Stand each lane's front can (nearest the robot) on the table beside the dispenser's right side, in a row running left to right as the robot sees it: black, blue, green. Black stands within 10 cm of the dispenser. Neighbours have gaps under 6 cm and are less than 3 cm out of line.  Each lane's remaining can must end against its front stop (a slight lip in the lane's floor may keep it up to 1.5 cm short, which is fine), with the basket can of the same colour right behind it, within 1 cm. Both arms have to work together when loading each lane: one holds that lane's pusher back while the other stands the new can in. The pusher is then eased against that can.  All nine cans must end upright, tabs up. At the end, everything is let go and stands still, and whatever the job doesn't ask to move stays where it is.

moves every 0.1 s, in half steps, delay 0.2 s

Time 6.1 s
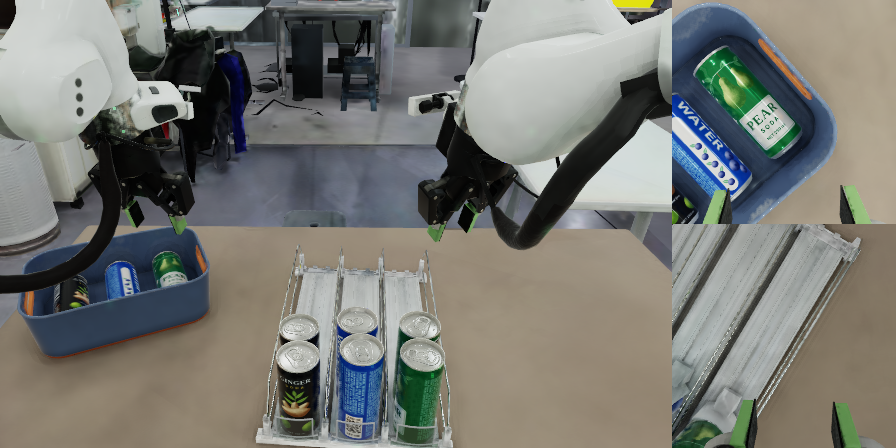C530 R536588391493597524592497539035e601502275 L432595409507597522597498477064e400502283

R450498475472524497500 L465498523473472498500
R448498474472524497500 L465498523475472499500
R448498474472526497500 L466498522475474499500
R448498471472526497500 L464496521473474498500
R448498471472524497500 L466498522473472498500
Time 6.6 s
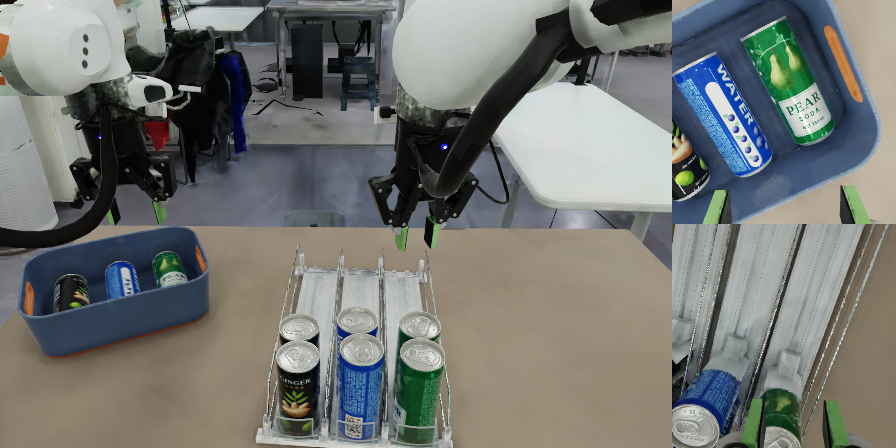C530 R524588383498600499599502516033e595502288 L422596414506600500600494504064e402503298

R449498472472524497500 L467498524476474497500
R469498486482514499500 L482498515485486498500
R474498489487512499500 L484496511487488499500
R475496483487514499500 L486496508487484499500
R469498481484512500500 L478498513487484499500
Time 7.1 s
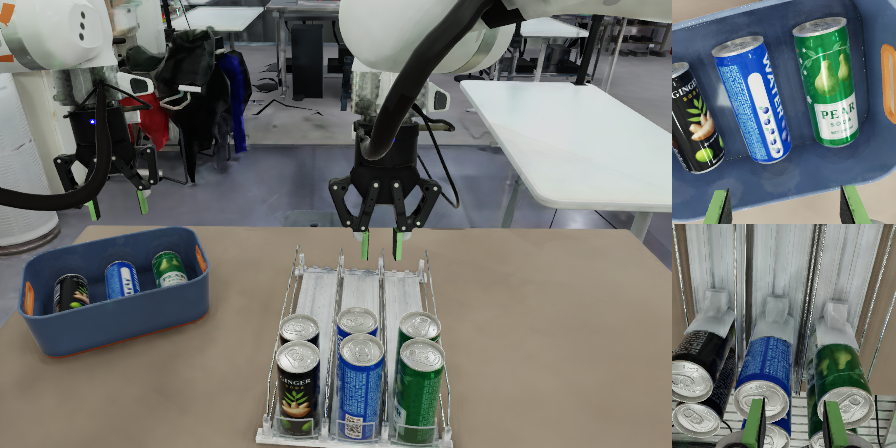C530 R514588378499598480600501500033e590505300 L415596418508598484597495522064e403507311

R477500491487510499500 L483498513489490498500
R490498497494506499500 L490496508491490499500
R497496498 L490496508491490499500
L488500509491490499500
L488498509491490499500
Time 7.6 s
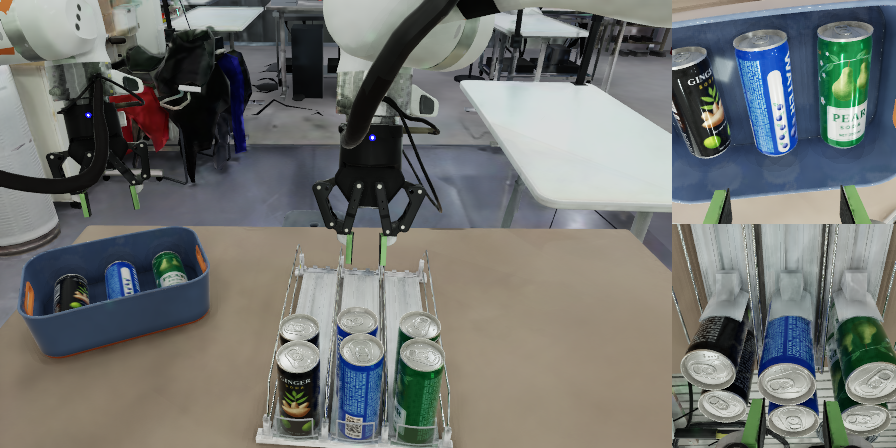C530 R509588375497596471600500491033e588506305 L411596420512596474594498535064e402510319

L488496509491492499500
L489496507491492499500
L494498506496496500500
hold
hold
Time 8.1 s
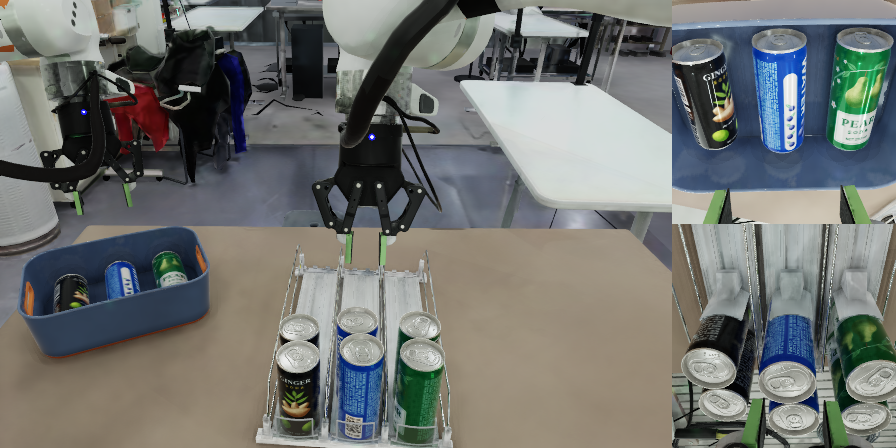C530 R509588375498596471600500491033e589506305 L408596422514594468591501541064e402513325

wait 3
L499530502
L495560504
L493582508
L496548507
L497538505
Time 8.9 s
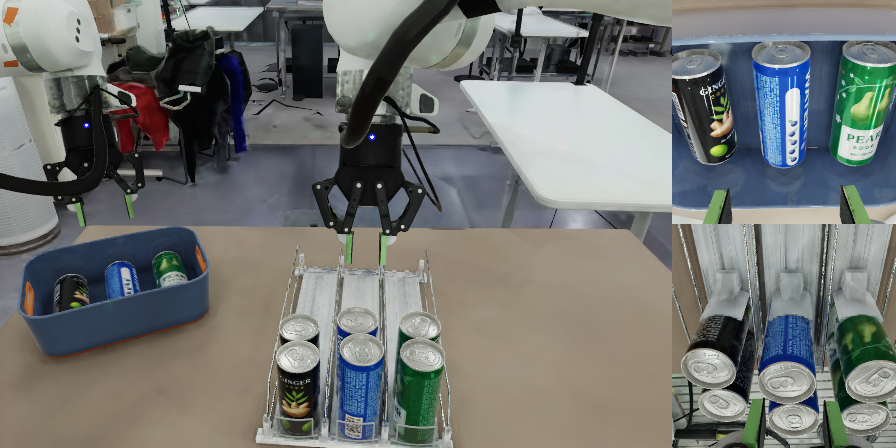C530 R509588375498596472600500491033e589506305 L408603422514594468591501541064e402514326

L495550504
L495568504
L498570503
L501560503
L500544500
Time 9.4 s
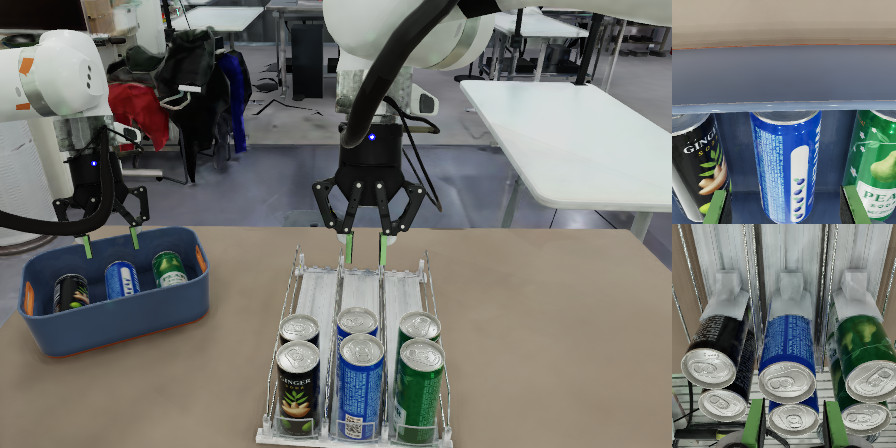C530 R509588375498596472600500491033e589506305 L407619423514594468591501541064e402517331

L501540503
L501532503
L502540501
L501546503
L501526503501500498460
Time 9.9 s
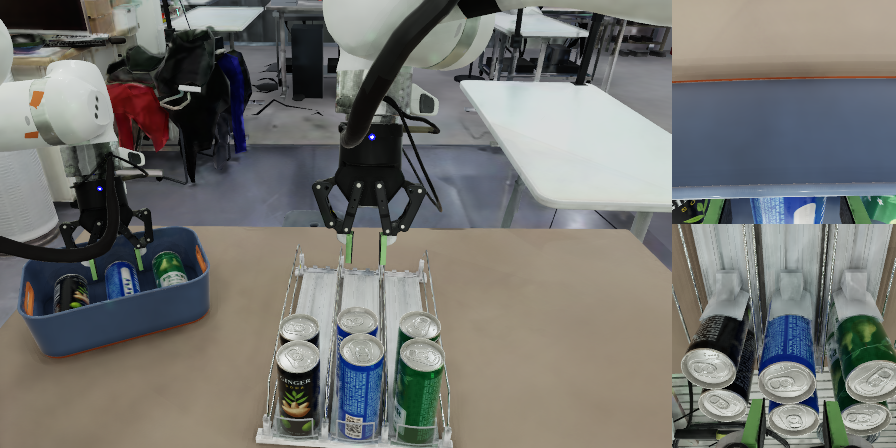C530 R509588375498596472600500491033e589506305 L407630423514594468591501541064e403519333

L501508503500500500460
L500498500500500500460
L500498500500500500460
L500498500500500500460
L500498500500500500460
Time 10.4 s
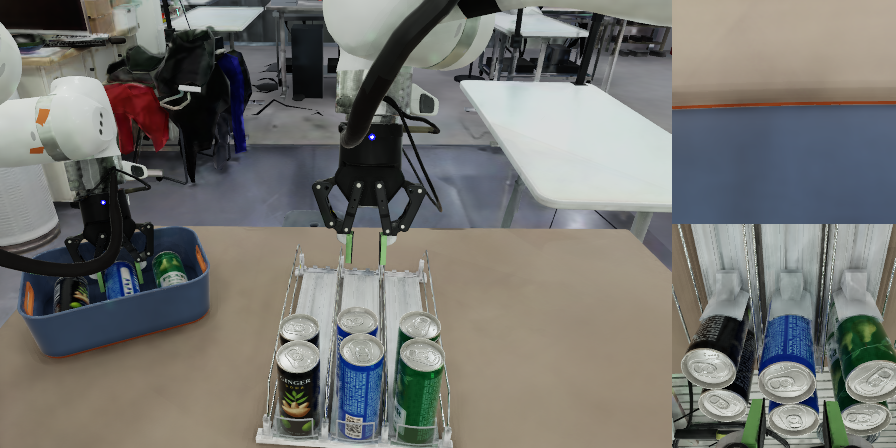C530 R509588375498596472600500491033e589506305 L407634423514594469591500541053e403520335

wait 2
L500468500
L500438500
L498436499
L498444499500502500490
L499448502501502498490
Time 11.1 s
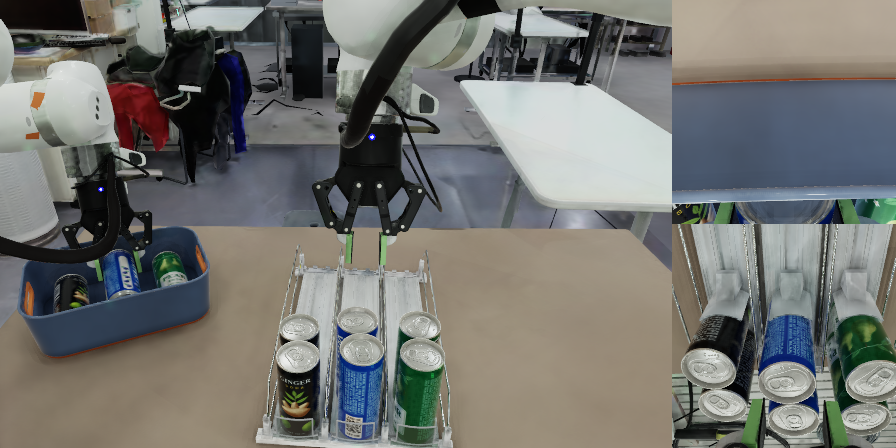C530 R509588375498596472600500491033e589506305 L407624423514594469591500541053e402518332

L499442502
L498434499508508495490
L497440501511512493490
L500432500515512490490
L499456497509508493490
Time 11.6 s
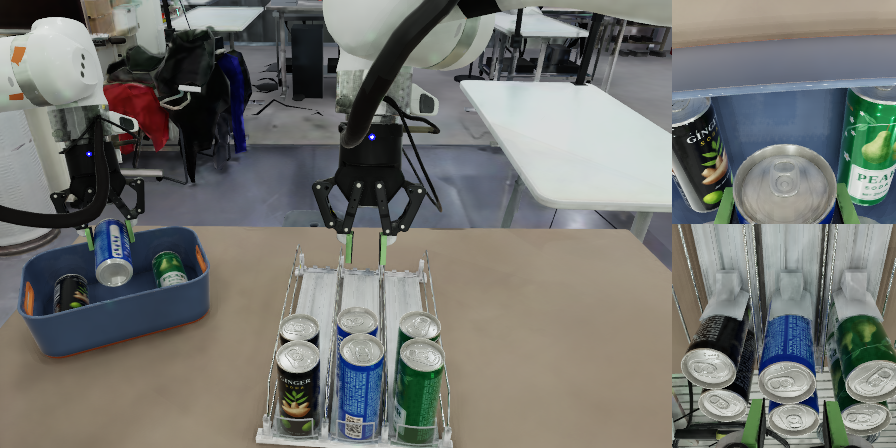C530 R509588375498596472600500491033e589506305 L407609423515595473593495536053e402514326

L501460498509508493490
L502452504511514493490
L501426503517514491490
L498446496510508495490
L516486489513512489490
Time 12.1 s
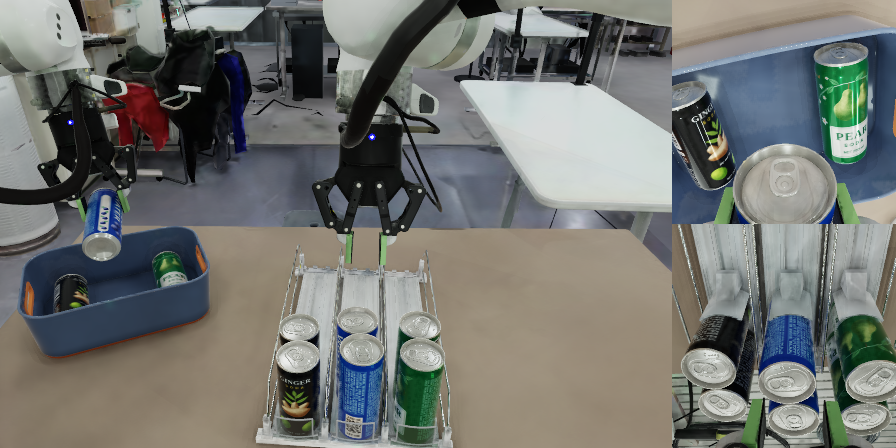C530 R509588375498596472600500491033e589506305 L407594424519597482596486524053e400509318

L534510486520520486490
L542502476525522485490
L538492472527522486490
L539498477525522485490
L538502479525522485490
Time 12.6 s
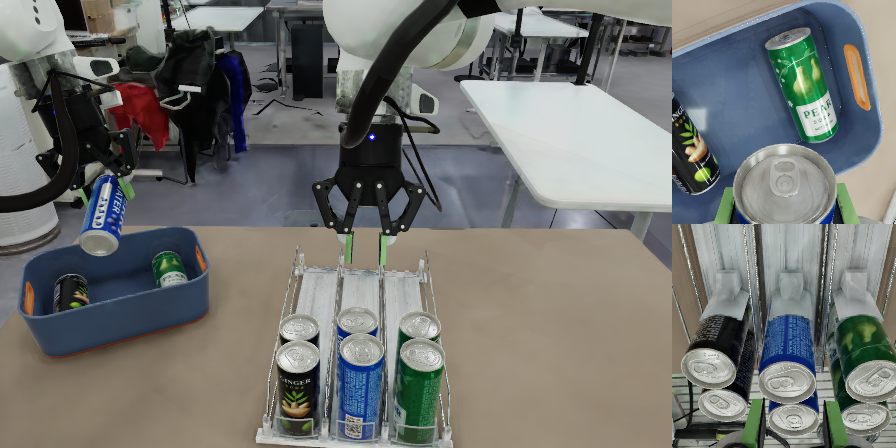C530 R509588375498596472600500491034e589506305 L414591419528596495596473504053e400505305

L539500477525522485490
L538496479525522485490
R500530504 L539498477523522486490
R498560508497500501500 L537498480523520486490
R498556508 L522498490515512490490
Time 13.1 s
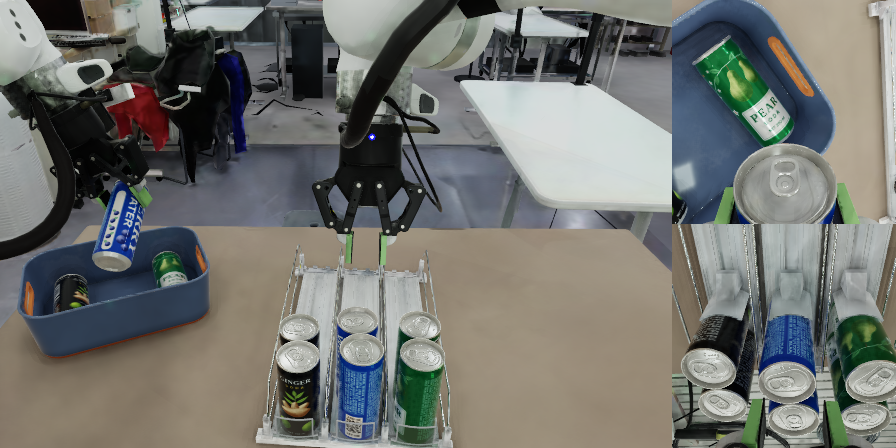C530 R509589375498596472600500491034e588507306 L424590413540591508590462477053e399502291

R497550510 L522498487518512490490
R498548508497498501500 L529496487522518487490
R498548503 L527498486516512489490
R496556502 L522500483515512490490
R498554496 L529494487521518489490
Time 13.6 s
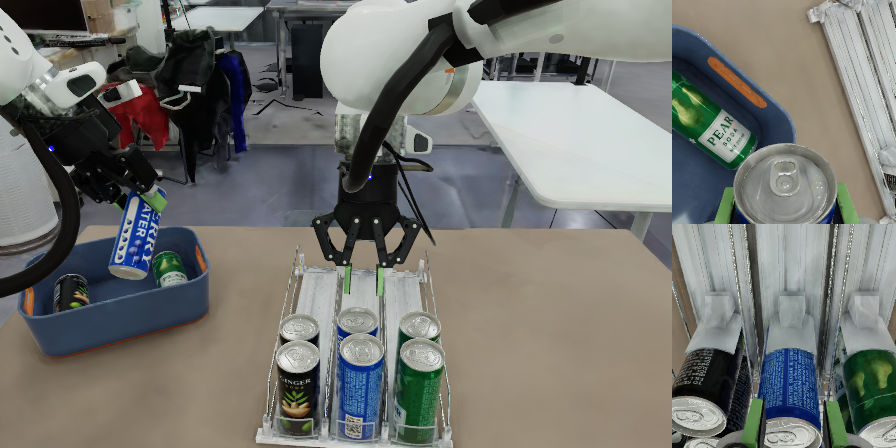C530 R509605377498595469600500491034e587508309 L431590408551585516581459459053e398502284

R498546492 L524496487515512490490
R496552495497500501500 L523498486515512490490
R498554496 L529494487519518488490
R496550495 L526496488516512489490
R497530493 L523498486518512490490
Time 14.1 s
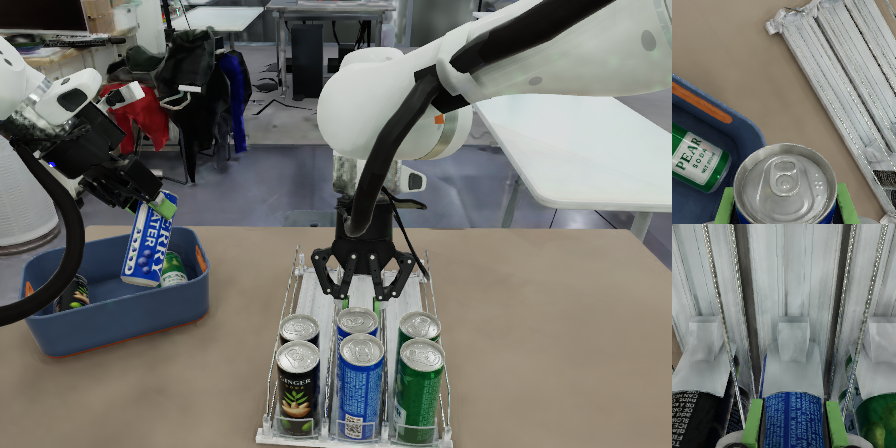C530 R508617375498595468600499491034e585510313 L438589405561577519570460441053e396502279

R499506490 L531492484522520487490
R503506488497500501519 L539496477524522484490
R501508491497500501519 L537496478524522484490
R500502496499500502516 L537492480526522483490
R501504494500500500508 L538494479525522485490
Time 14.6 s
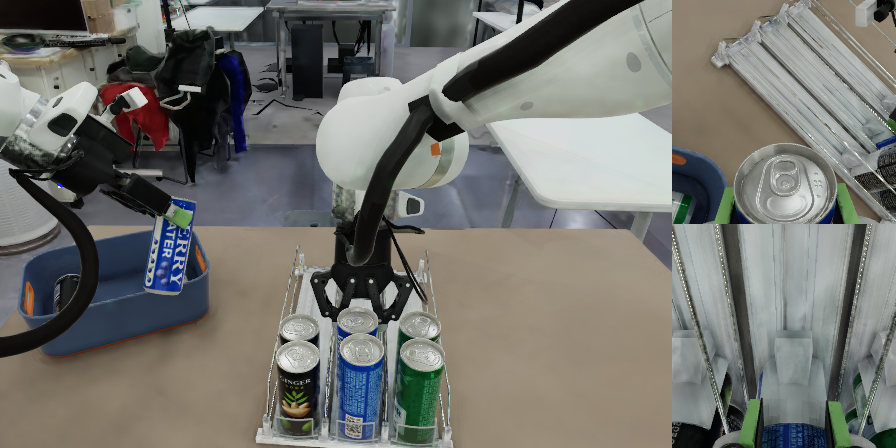C530 R508622373497594467600500491045e585511314 L447588400572566521554466423053e393502275

R503512488 L537494478524520484490
R501522479 L537494478524520484490
R501522479 L537494478524522484490
R500514484 L537494478524522484490
R501504494 L535494481523520486490
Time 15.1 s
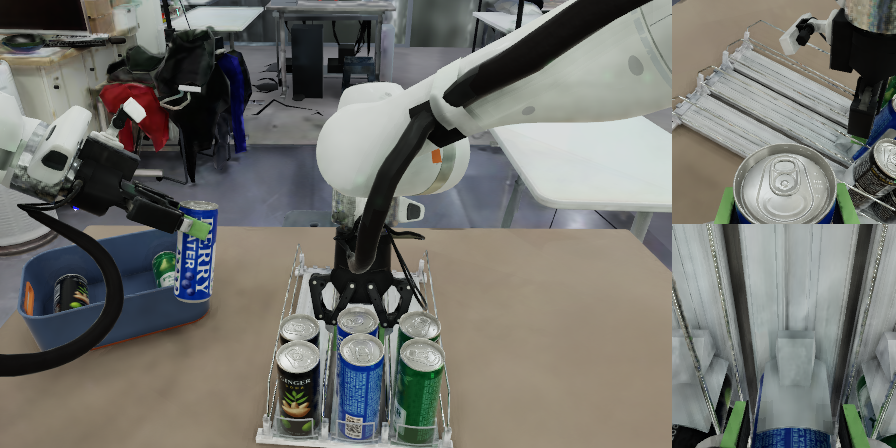C530 R508625371497595468600500492052e585510313 L457586393584551518532480407053e390503275

R501504494 L526498488519516488490
R501504494 L522498490515512490490
R501504494 L511498497509506493490
R501504494497500501460 L509498496506504494490
R501504494498500499460 L512498496508506495490
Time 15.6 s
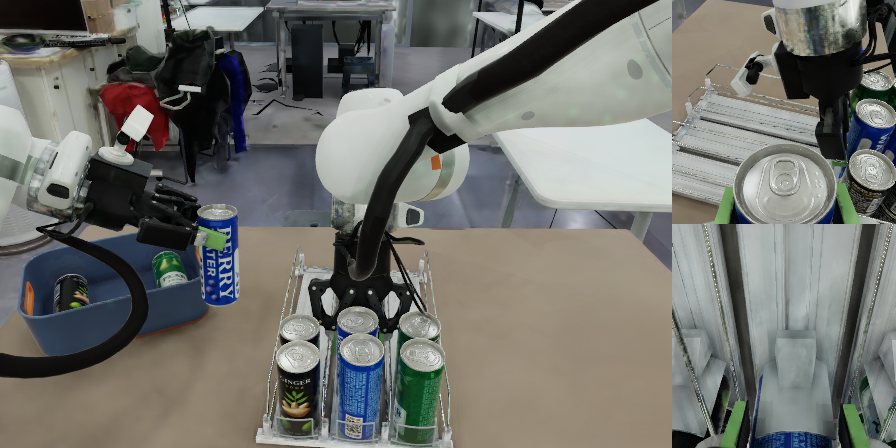C530 R508625371497595468600500491052e585510313 L463586389590541513518491402053e389502277

R500504496498500499460 L515498495508508495490
R500504496498500499460 L511500497508508495490
R500504496498500499460 L511496497509506493490
R500504496498500499460 L511498497509506493490
R499504497 L508500498504504498490
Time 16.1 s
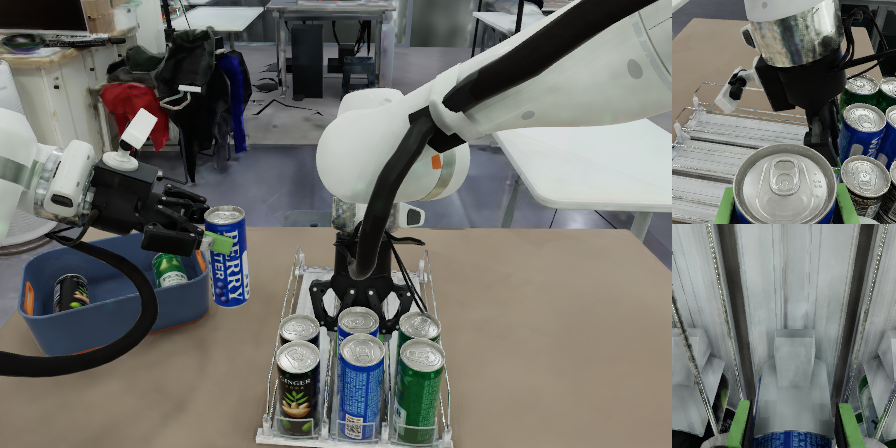C530 R508625371497595468600500491048e585510313 L466585387593536509510498401053e390502278

R499504497
R499504497 L499498506
R499504497 L500498504
R499504497
R499504497
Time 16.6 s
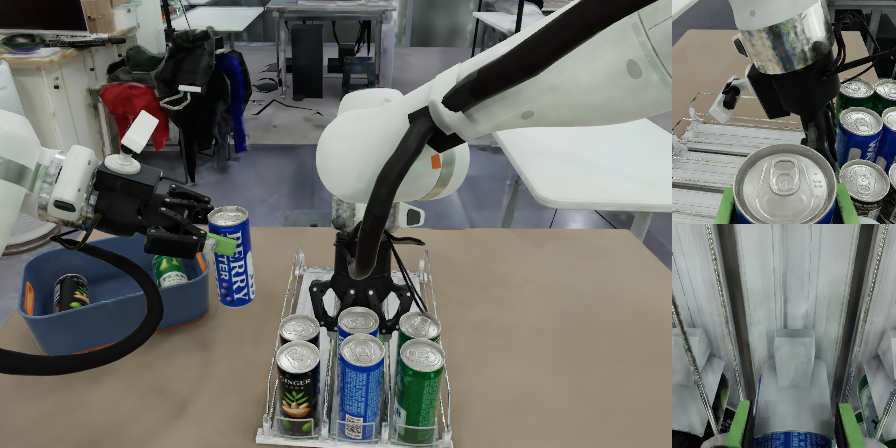C530 R508625371497595468600500491047e585511314 L468585386593535508508500400053e390502279

R499504497
R499504497
R499504497
R499504497
R499504497
R499504497
R499504497
R501508498
R500510500
R500510504
R500510507
R503510523
R503510537
R504510559 L529500499500498500490
R506510571 L559500496500494500490
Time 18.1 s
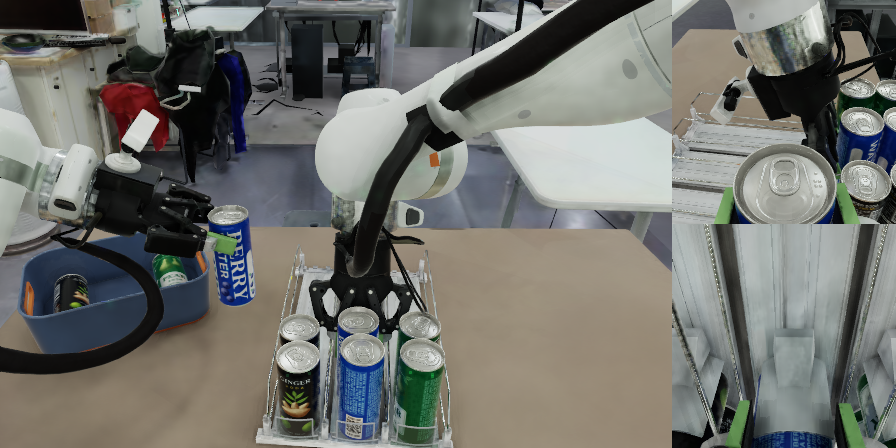C530 R508625372498594466600499491048e584512316 L468585387593535508508500400053e390502279

R506510571 L578500495500494500490
R506510571 L571500494501494498490
R506510571 L565498497501494498490
R508510572 L567500498500494500490
R506510571 L572500497500494500490
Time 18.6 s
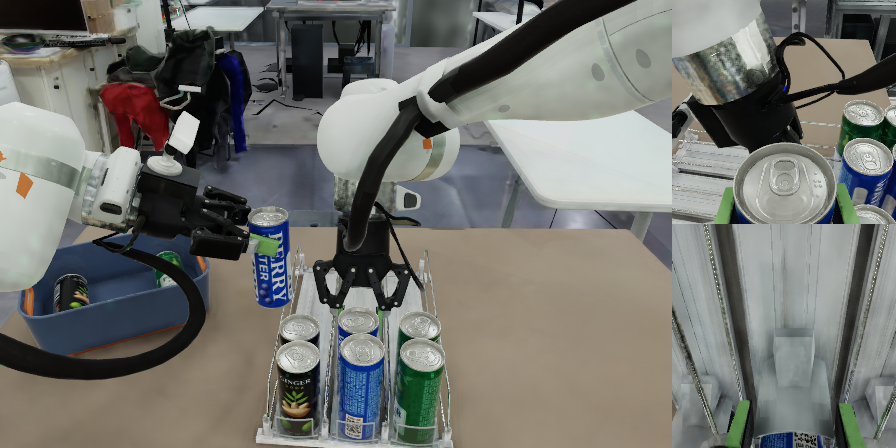C530 R509625386498594466600499491048e583517323 L484585385593534512512500401053e392502281

R506510571 L570498500500494500490
R506510569 L567500498502494501490
R507512574 L567506498
R507512581 L567512498
R507512562 L542512500
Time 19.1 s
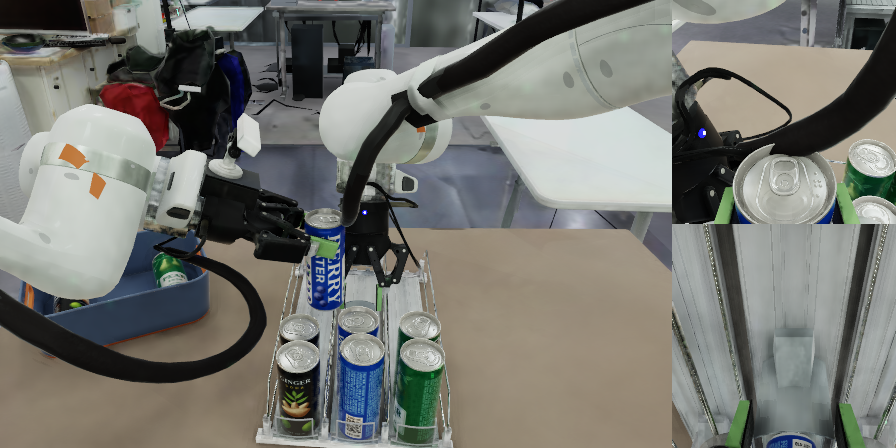C530 R510625399498594466600499491048e581524332 L502585384593535515516500401053e398502284

R508512565 L531518507
R508512572 L527524509501504498490
R508512565 L526544518501514498490
R504512535 L514552532500520500490
R503512514 L497550540500524500490
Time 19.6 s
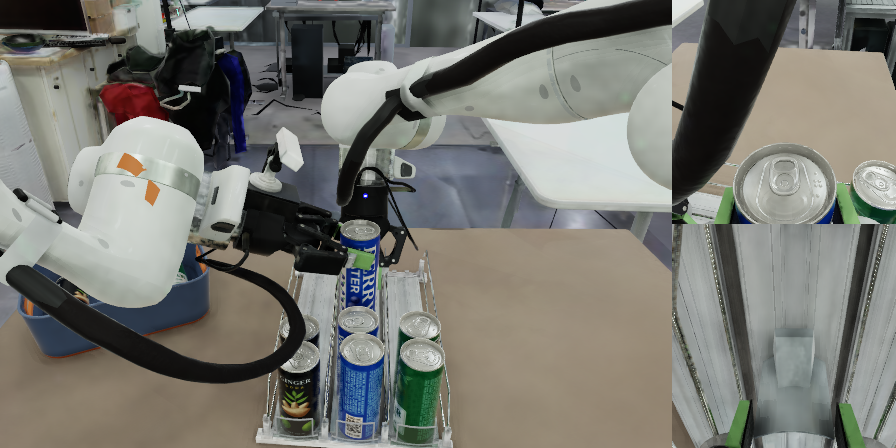C530 R511625413497594465600500491048e579531338 L513591384593535511512500401053e405503293

R503512511 L499542532501524498490
R503512511 L504532521501518498490
R503512511 L502528513500508500490
R503512511 L501524503
R503512511 L500524500500502500490
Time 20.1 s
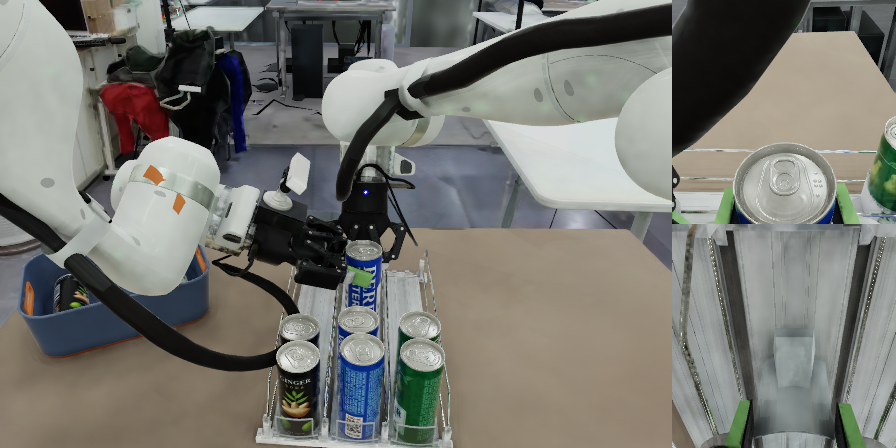C530 R511625413497594466600500491048e578533340 L512602392594535496496500400053e415507307

R503512511 L500516500
R503512511 L499510502
R503512511 L499510502
R503512511 L500514500
R503512511 L500514500
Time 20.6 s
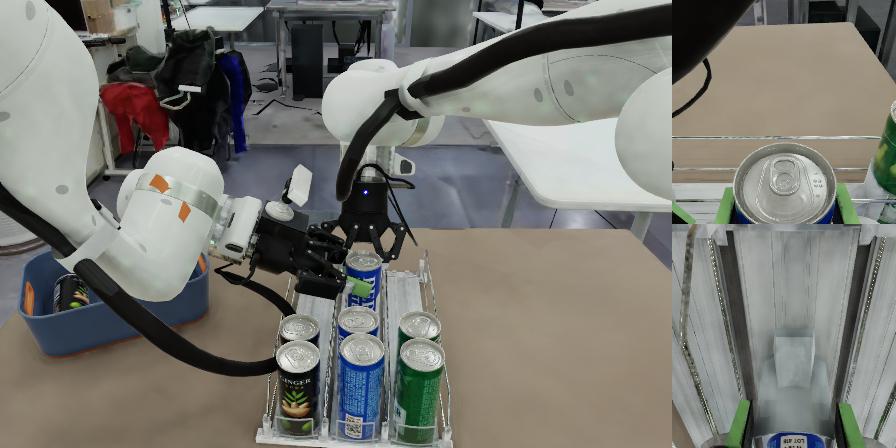C530 R511625413497594466600500491048e578533340 L512607392593535495495500400053e416508310

R503512511 L499510502
R503512511 L499510502
R503512511 L500506500499500497514
R503512511 L500502500499500497511
R503512511 L500498500501500498511
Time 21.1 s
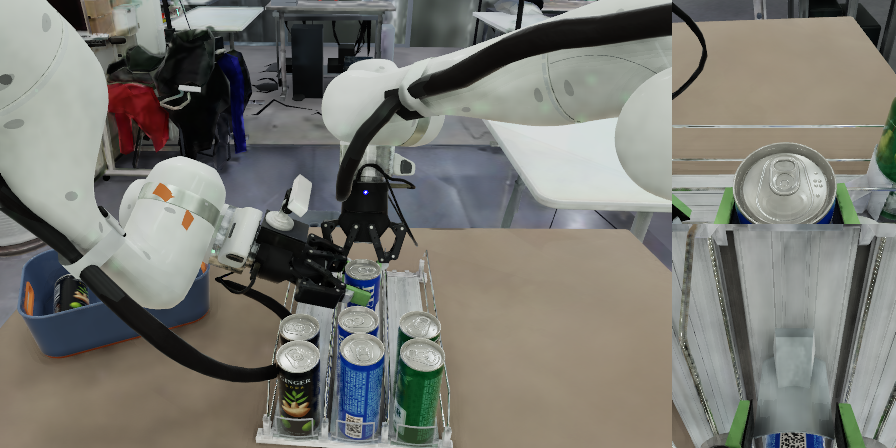C530 R511625413497594466600500491048e578533340 L512610392594535495495499400053e418509312

R503512511 L497500501500500500506
R503512511
R503512511 L497504498
R503512511
R503512511
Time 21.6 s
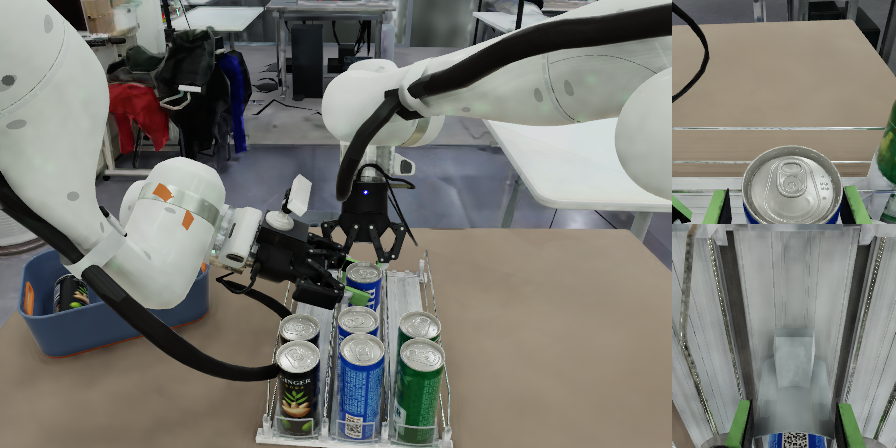C530 R511625413497594466600500491047e578533340 L512610392594534495495499400064e417509312

R503512511
R503512511
R503512511
R503512511
R503512511
R503512511
R503512511
R503512511 L483476501
R503512511 L465452504
R503512511 L461450502
R503512511 L455464497
R503512511 L450474494
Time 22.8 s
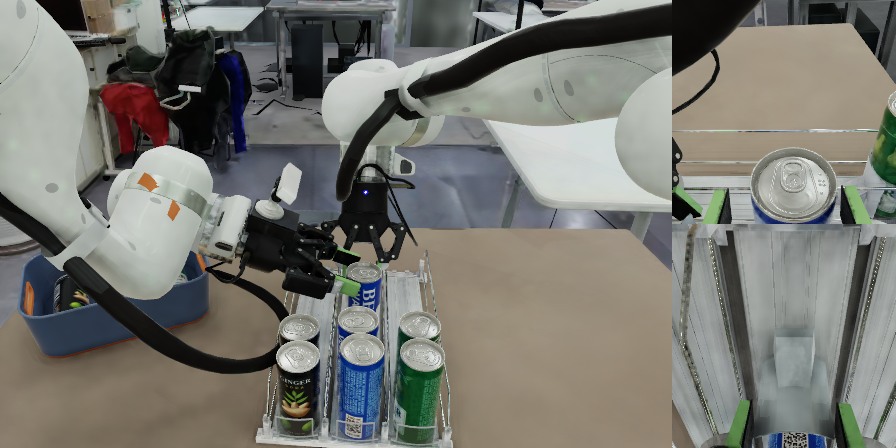C530 R511625413497594466600500491047e578532340 L507602393594534495495500400064e413507308

R503512511 L439464496
R501512494 L437460492500496500500
R499510474 L440470492500494500500
R498510457 L438470491500492500500
R499508471 L456480495
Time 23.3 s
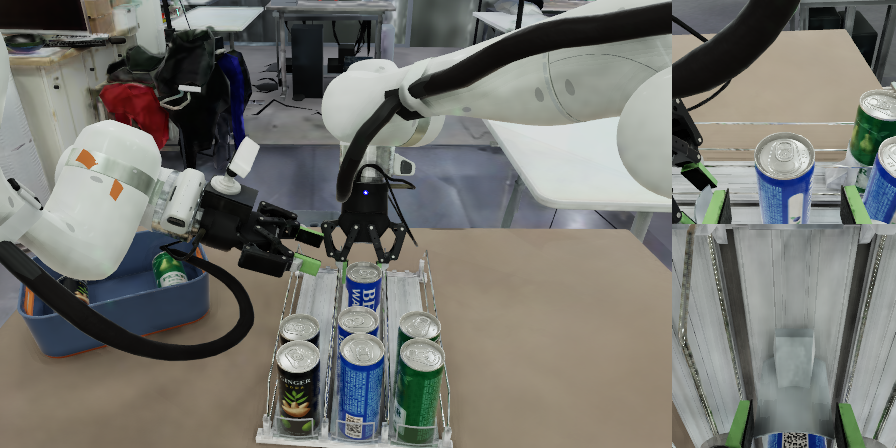C530 R511625412497594466600500491047e579531339 L494596392594534496496500400064e406504301

R499508474 L460476492500490500500
R498506468 L453474493500482500500
R497506454 L434462489500474500500
R499506471 L456474488498484499500
R501504479 L462480494500484500500
